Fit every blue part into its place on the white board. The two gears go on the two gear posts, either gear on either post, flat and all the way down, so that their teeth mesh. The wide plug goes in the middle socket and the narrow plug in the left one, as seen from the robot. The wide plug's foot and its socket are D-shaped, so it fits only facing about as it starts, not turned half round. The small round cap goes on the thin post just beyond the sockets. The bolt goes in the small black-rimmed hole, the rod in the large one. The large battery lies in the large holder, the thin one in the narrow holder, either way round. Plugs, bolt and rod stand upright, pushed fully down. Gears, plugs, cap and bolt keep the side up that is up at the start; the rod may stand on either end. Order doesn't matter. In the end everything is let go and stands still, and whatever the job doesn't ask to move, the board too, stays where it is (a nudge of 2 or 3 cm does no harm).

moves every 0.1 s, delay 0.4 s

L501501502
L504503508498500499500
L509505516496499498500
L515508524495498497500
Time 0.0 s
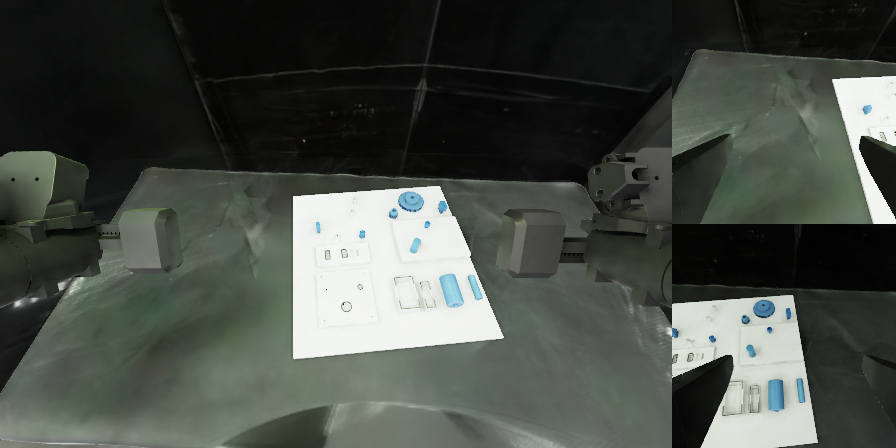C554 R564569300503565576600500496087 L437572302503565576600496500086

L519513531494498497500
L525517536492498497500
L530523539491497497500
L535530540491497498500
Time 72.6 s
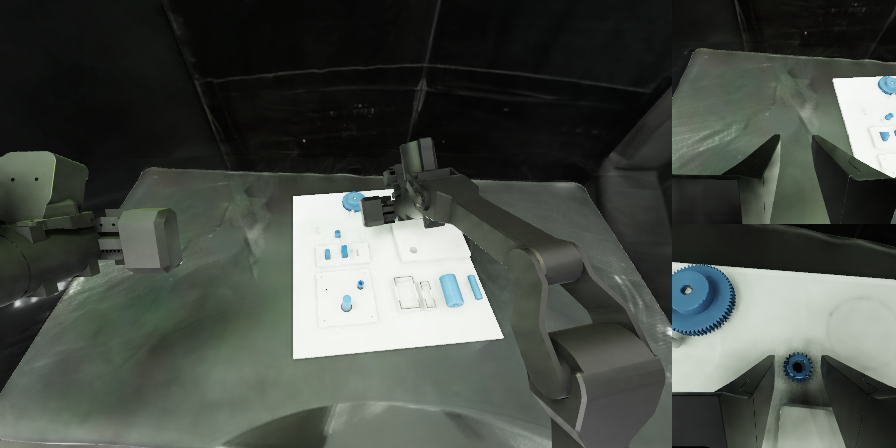C554 R535632356492583556599499515031 L437573302503565576600496500021

hold
R500500500500500500479
R500499500500500500479
R500499501500500500491
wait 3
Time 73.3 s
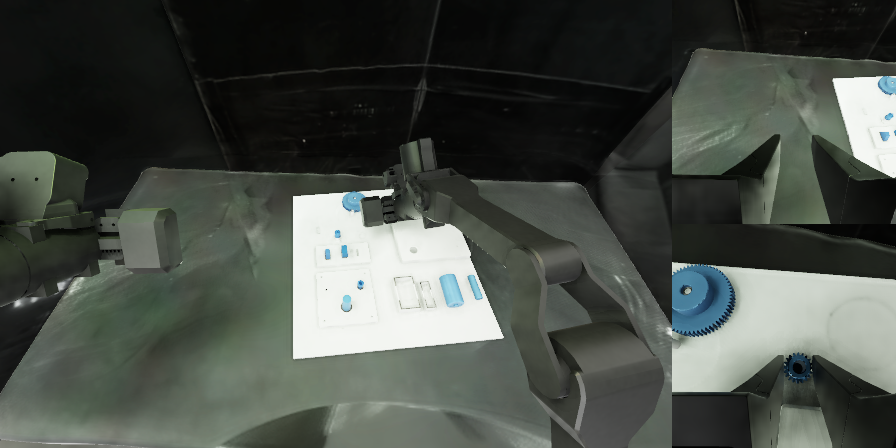C554 R535632356492583556599499515019 L437573302503565576600496500021

R500495499
R501489499
R500485500
R500484500
R501487500
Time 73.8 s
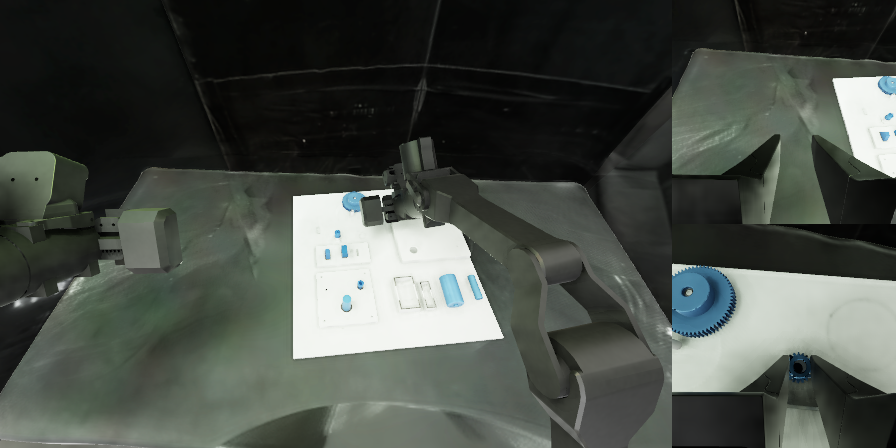C554 R535631356492583556599499515012 L437573302503565576600496500021

R500494500
R500497500
hold
hold
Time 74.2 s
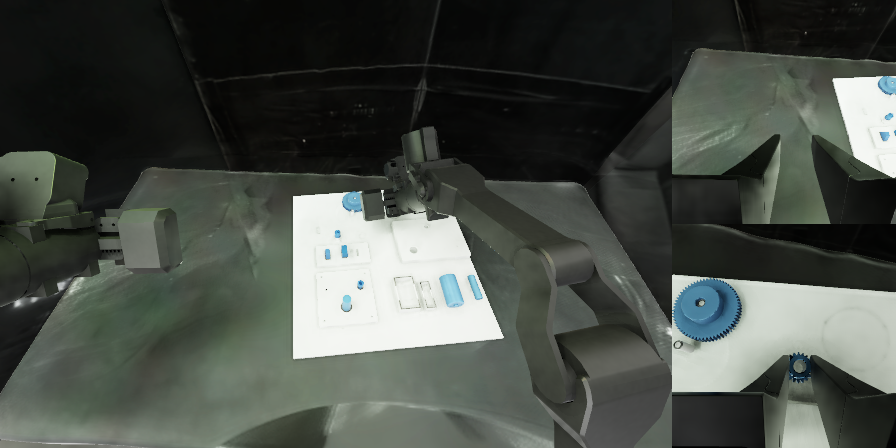C554 R535626356492583555599499515012 L437573302503565576600496500021

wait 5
R484500502500497500500
R450499503501491500500
R423499500500486500500
R431501496500487500500
R468499497500494500500
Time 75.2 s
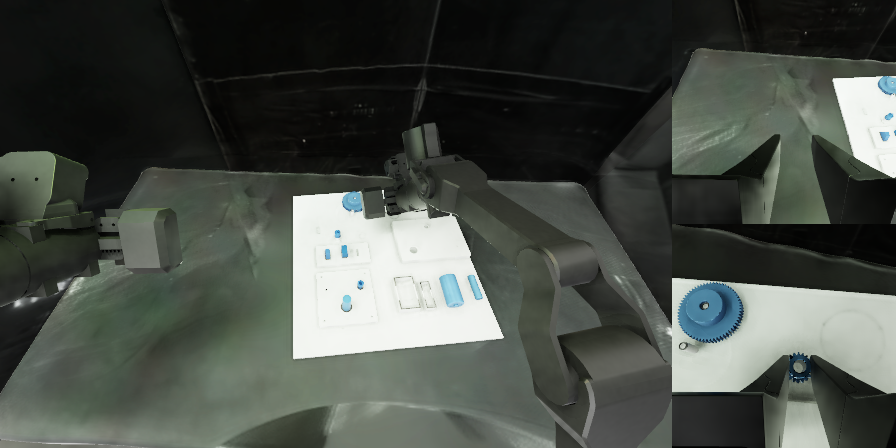C554 R535625357492583556599499516012 L437573302503565576600496500021

R495501500
R503501502
hold
hold
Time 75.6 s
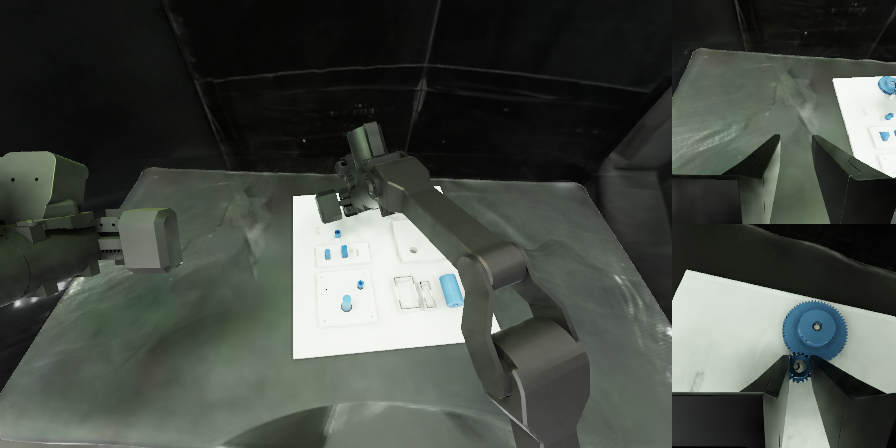C554 R510624356483583554595500531012 L437573302503565576600496500021

hold
R500502500
R500505500
R500504500
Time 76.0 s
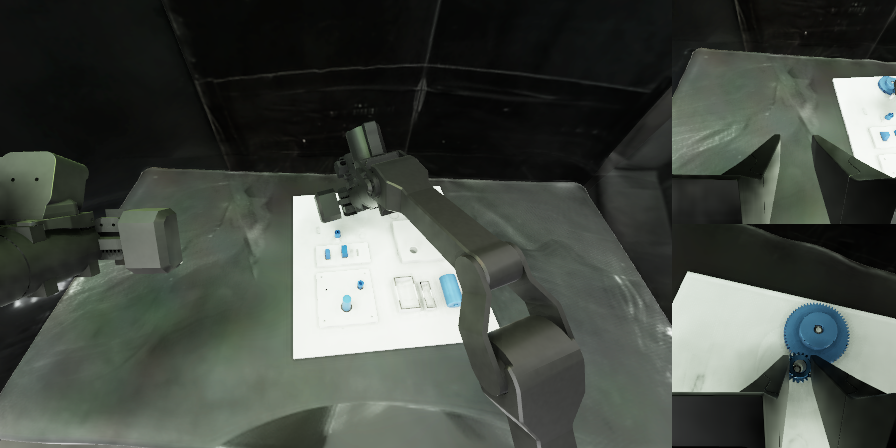C554 R510625357483583554595500531012 L437573302503565576600496500021

R501504500
R500506499
R500506500
R500505500
R500505500
R500505500
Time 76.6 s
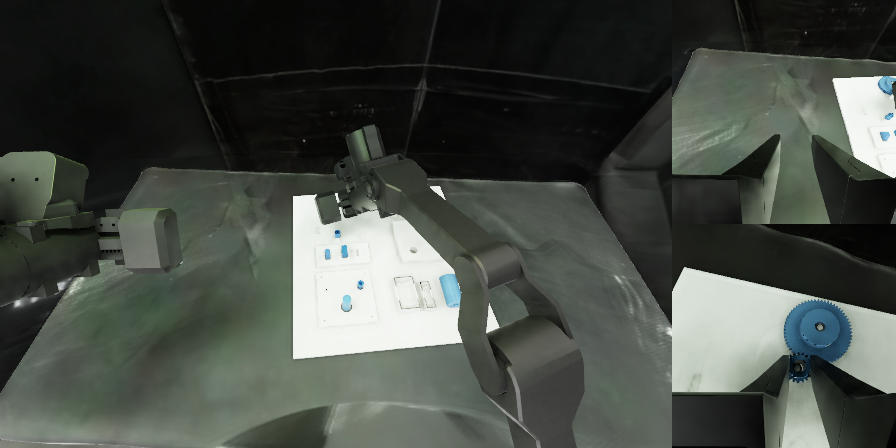C554 R510626357483583554595500531012 L437573302503565576600496500021

R500503500
hold
hold
hold
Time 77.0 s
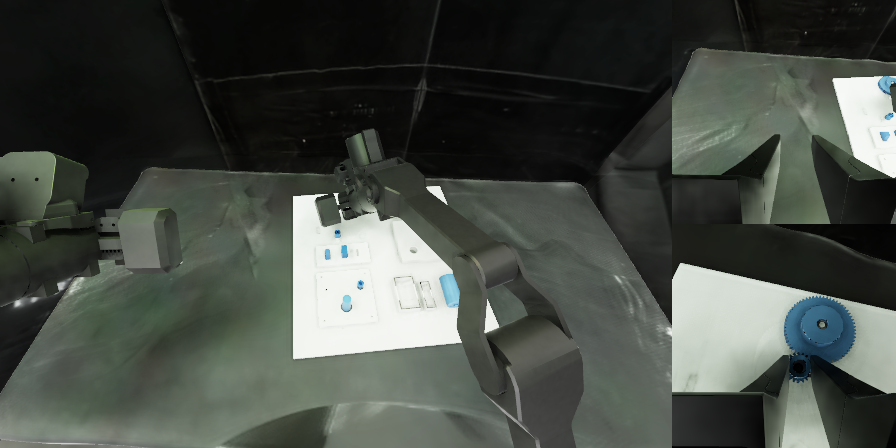C554 R510628357483583554595500531012 L437573302503565576600496500021

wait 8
R500502500
R499503500
R500505500
R501505500
R500505500
R500505500
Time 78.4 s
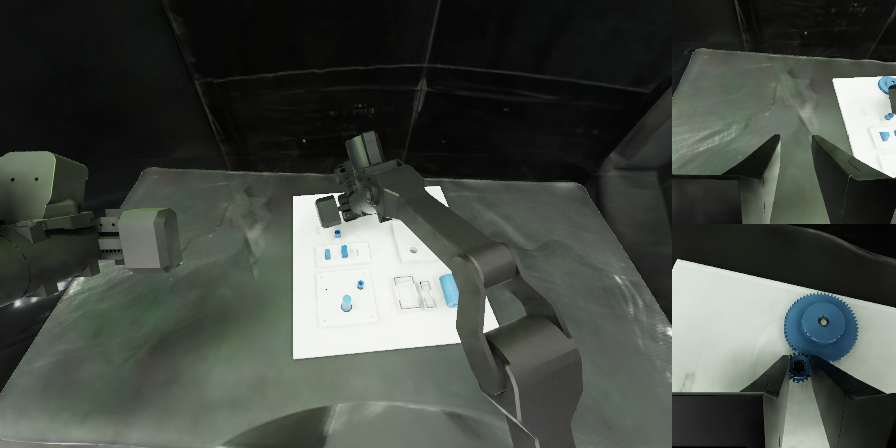C554 R510629357483583554595500531012 L437573302503565576600496500021

R500506500
R500504500
R499502500
hold
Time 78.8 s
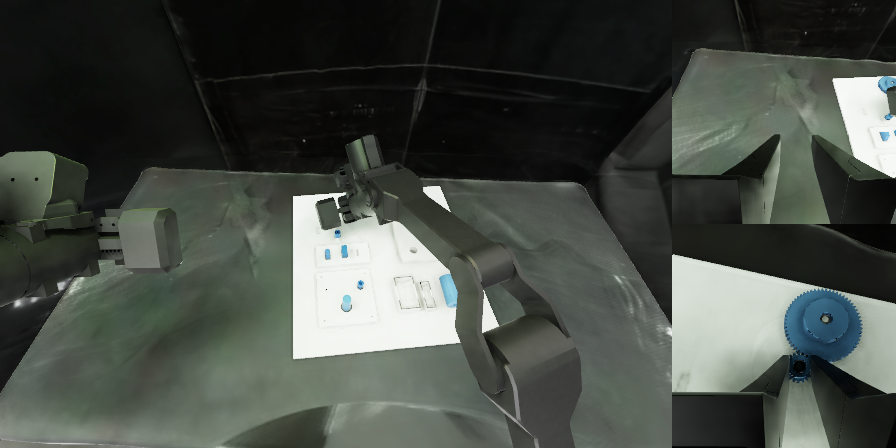C554 R510631357483583554595500531012 L437573302503565576600496500021

hold
hold
hold
hold
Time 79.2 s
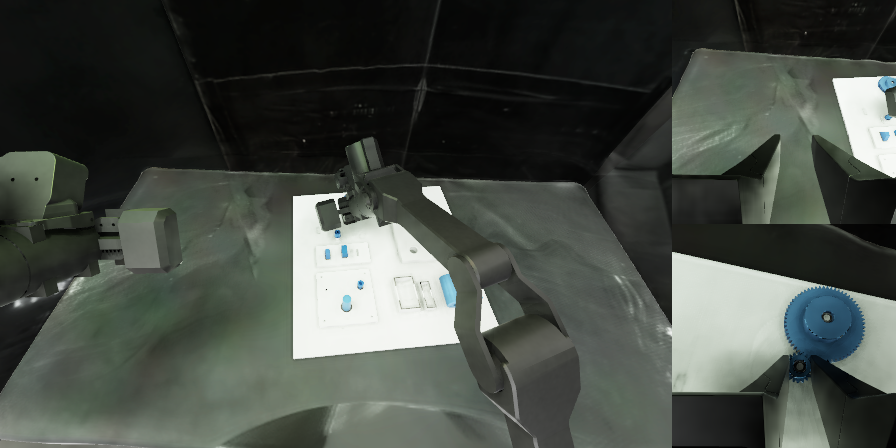C554 R510632357483583554595500531012 L437573302503565576600496500021

hold
R501500500500500500513
R500500499500500500513
R500501500500500500507
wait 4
R500495498
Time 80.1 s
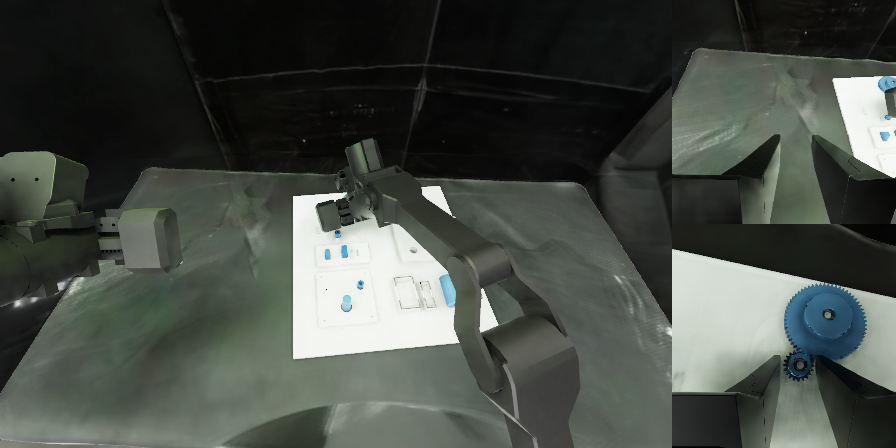C554 R510632357483583554595499531024 L437573302503565576600496500021

R501489496
R502485495
R501490497
R500496499
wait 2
